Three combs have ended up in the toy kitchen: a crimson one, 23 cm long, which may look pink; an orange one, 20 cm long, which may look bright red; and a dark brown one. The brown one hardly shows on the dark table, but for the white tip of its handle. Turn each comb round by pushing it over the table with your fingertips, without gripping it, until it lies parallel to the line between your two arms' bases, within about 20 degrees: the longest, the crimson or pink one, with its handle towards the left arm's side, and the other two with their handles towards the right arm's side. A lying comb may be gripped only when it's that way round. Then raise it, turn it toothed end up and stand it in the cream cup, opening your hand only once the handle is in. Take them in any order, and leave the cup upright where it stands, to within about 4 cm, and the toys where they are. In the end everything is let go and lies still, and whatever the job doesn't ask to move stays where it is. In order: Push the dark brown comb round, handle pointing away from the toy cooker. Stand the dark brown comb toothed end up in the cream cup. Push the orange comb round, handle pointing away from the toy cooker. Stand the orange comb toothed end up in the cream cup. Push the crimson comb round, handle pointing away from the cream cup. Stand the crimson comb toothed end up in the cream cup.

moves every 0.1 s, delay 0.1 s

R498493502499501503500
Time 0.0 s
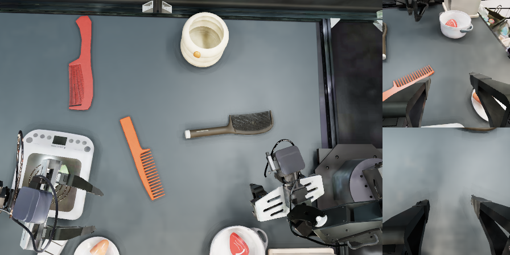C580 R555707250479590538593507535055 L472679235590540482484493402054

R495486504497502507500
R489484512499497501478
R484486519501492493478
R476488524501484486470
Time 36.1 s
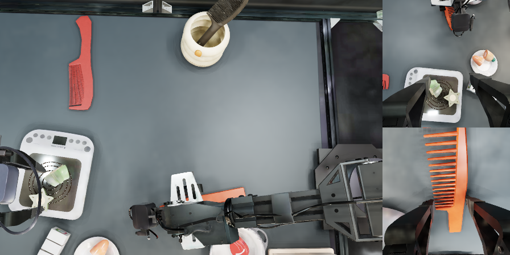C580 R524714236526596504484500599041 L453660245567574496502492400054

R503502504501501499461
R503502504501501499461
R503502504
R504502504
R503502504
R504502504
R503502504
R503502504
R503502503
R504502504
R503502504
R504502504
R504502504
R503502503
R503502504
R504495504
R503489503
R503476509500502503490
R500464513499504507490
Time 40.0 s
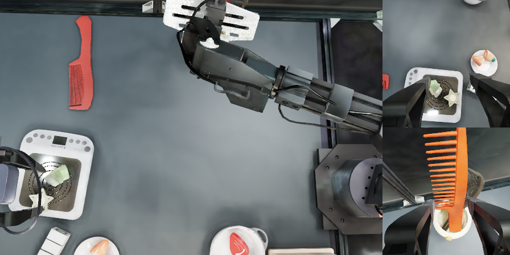C580 R520660337517560578598499479041 L453660245567574496502492400054

R502501515504504500490
R501497509503503501490
R501493506503502501490
R501492506502502502490
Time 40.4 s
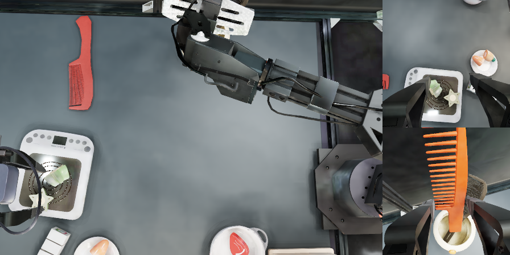C580 R520662340520559578597498477041 L453660245567574496502492400054

R501492505502501502490
R501493505
R501495504
R501495504
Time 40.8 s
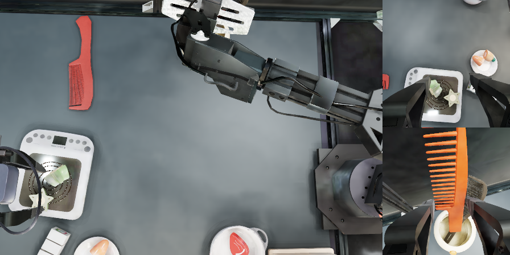C580 R520661340520559579597499476041 L453660245567574496502492400054

R500496502
R500498501
R500498500
hold
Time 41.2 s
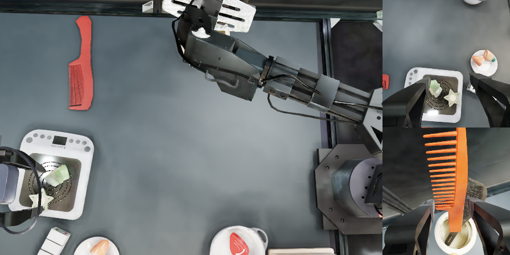C580 R520660341520558579597500475041 L453660245567574496502492400054

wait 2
R500504498
R500510495
R499522491
R499532487
R497538484
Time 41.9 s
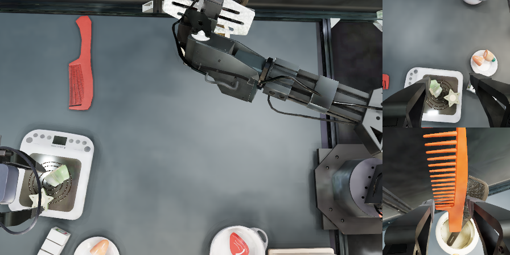C580 R520663341520558579596503474041 L453660245567574496502492400054

R496543482499498497490
R497542484499498496490
R498538485499499496490
R499532488499499497490
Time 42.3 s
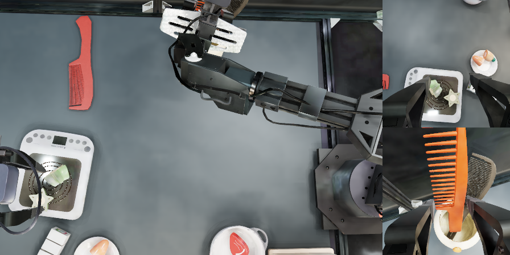C580 R519674337519558579597503474041 L453660245567574496502492400054

R499529488499499497490
R500524490499498497490
R500523489499498496490
R500517492499499496490
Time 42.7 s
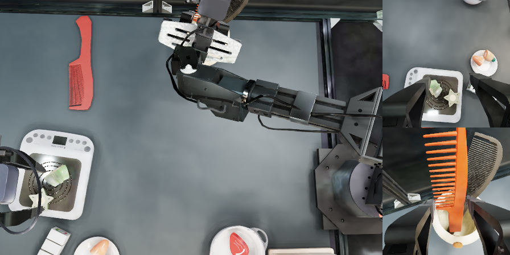C580 R519681335519558580597504474041 L453660245567574496502492400054

R500513493499499497490
R501510494499499497490
R500509495499499497490
R501509494499499497490
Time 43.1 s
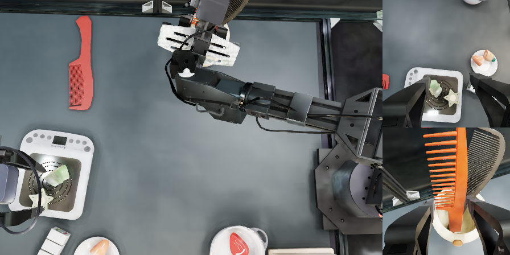C580 R518682334519557580597503474041 L453660245567574496502492400054

R502509495499499497490
R501507496
R501504497
R501502498
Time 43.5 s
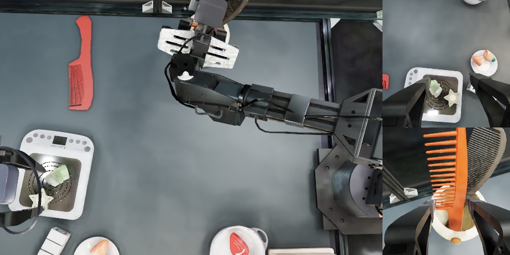C580 R519684333520558579597501475041 L453660245567574496502492400054

hold
hold
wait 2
R500500501500500500514
R500500500500500500514
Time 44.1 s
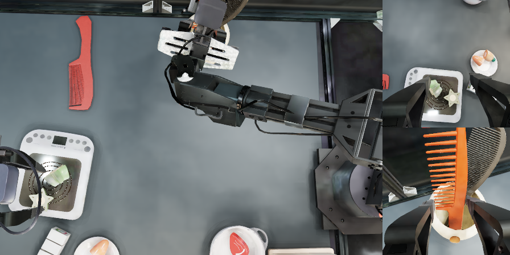C580 R519684333520558579597500475041 L453660245567574496502492400054

R500500500500500500512
hold
hold
hold
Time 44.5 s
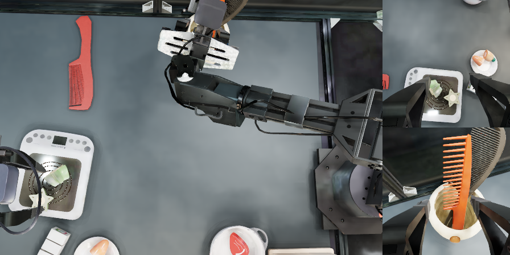C580 R519684333520558579597500475053 L453660245567574496502492400054

hold
R499496495
R497491491
R495483482
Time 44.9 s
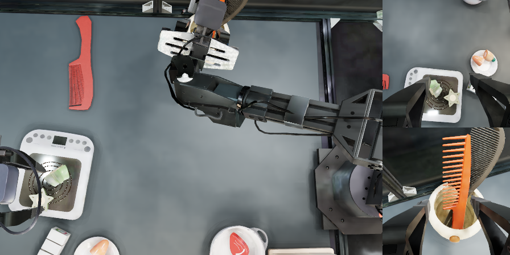C580 R519684332521557579597500475053 L453660245567574496502492400054

R493476476
R492472479
R492472484500500503500
R495478493500500504500
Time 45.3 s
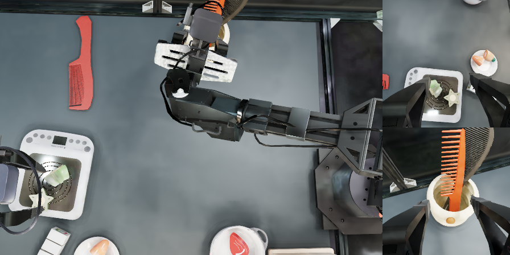C580 R517680325522557579597497476053 L453660245567574496502492400054

R497484498500500503500
R498488501501500503500
R498490501501501503500
R498490501501501503500
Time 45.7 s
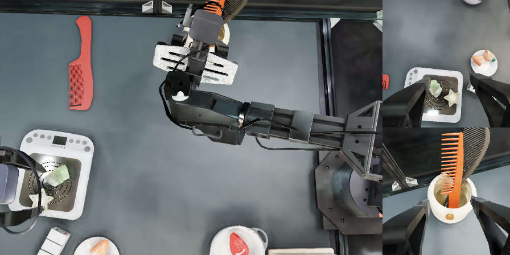C580 R517678323522558579597497476053 L453660245567574496502492400054

R497490501501500503500
R497491501500500503500
R498494501
R499497501
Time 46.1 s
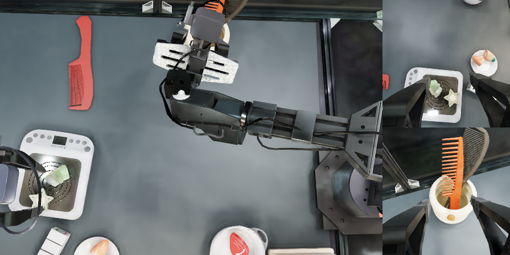C580 R517676323520558579597500475053 L453660245567574496502492400054

hold
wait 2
R501497495500499500500 L499501507503500501489
R501493488500497500500 L497502514506500502489
R507490475493489497500 L495508529512503507473
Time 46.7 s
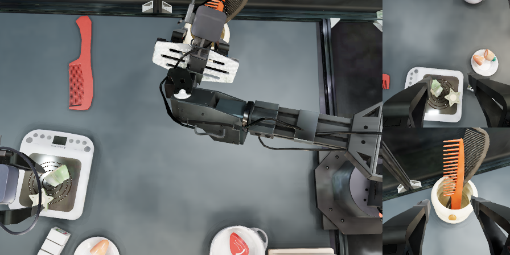C580 R516673323518558579597502476053 L452661246566575497502495400044

R513491464486482493500 L493512541518506511478
R520492457480473491500 L490521553518507518471
R525493452476467491500 L489527560518508522482
R527494448476461493500 L488535563511504525487
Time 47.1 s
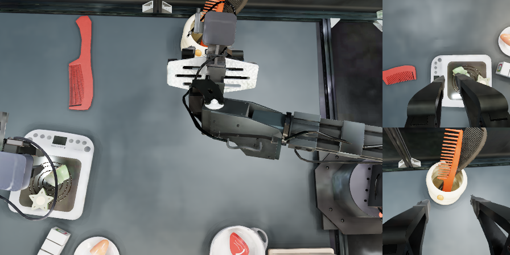C580 R522668308502573569599490508053 L449669262551586509489516402002

R528496447477458496500 L488538562506501526500
R528497446482455500500 L487542560499495524500
R529498447485455504500 L487544557495490521500
R529499450491457508500 L488546553492486518500
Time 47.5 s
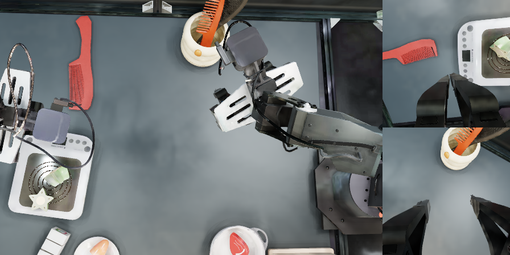C580 R530663291474584547582494557053 L445682281525596511485516402000

R527500451495459511500 L489548549490485516500
R523502457500466512500 L491544538491488513500
R519504464502473512500 L493539530492490510500
R513507474501483508500 L497528518494495507500
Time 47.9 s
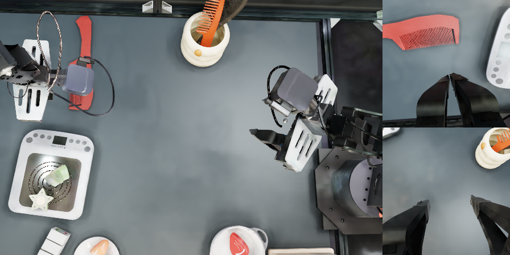C580 R542657273440577524539502592053 L441701297503600501501501400000

R509510482500489505500 L499519510496497505500
R504513490498495501500 L500508504498498502500
R500514496497499498500 L500501502
R499515500497501496500 L500497501
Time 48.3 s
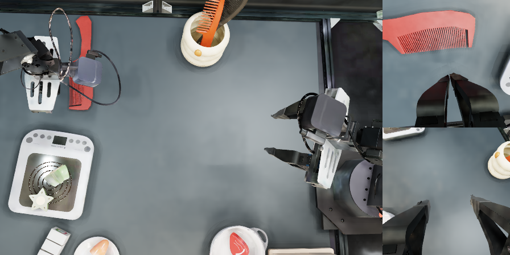C580 R545656268433571519530502595053 L440707299498600497503497400000

R498514500498501496500 L500496501
R498514500498501496500 L500496501
R498514500497501496500 L500496501
R498512500498501497500 L500496501
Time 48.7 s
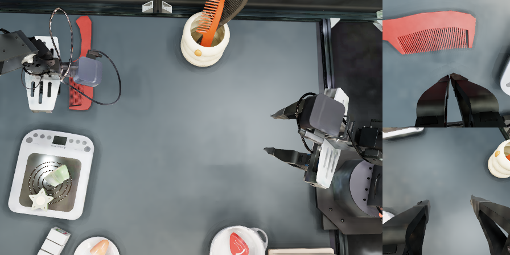C580 R544658268434573519530503595053 L440707300498600497503497400000

R499508500 L500496501
R500505500 L500496501
L500496501
hold
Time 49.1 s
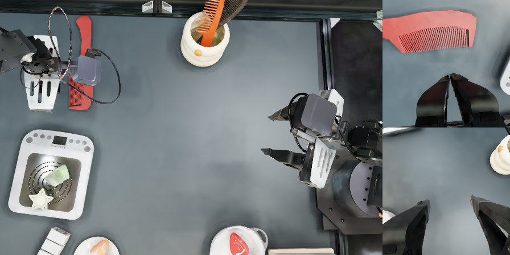C580 R544660268435574519531503595053 L440707300499600497504497400000

hold
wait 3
L502506502
L504512504
L505519505
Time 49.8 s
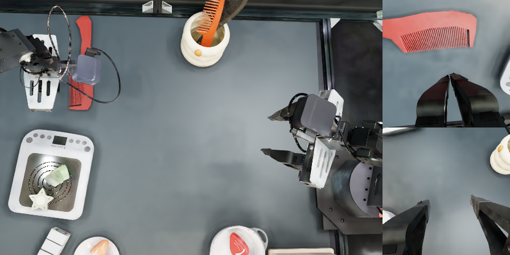C580 R544660268435574519531503595053 L441707300499600498504498400000

L503524504
L502522503
L500519501
L498517499
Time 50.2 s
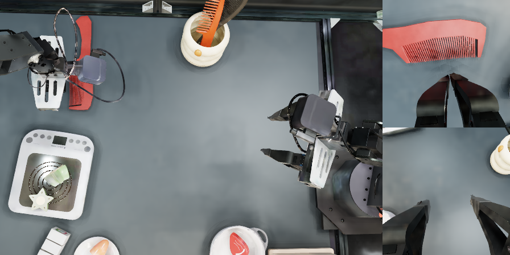C580 R544660268435574519531503595053 L443712302500600499504499400000

L497517498
L496516498
L496515497
L495513496
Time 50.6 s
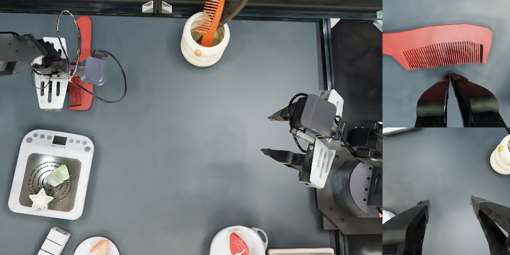C580 R544660268435574519531503595053 L443715302501600499504499400000

L495509497
L496509497
L495509497
L496509497
L495509497
L495509497
L495509497
L495509497
L496509496
L495509497
L495509497
L496509497
L495509497
L495504497
L495498497
L503498494
L512496493
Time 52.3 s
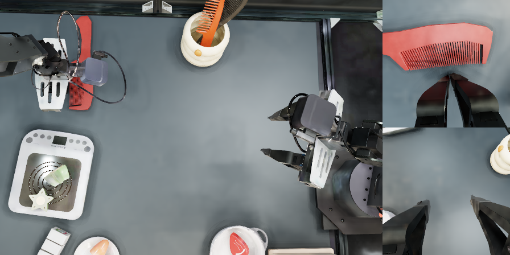C580 R544660268435574519531503595053 L442715302499600498504498400000

L522496494
L526499492
L527502493
L527503495
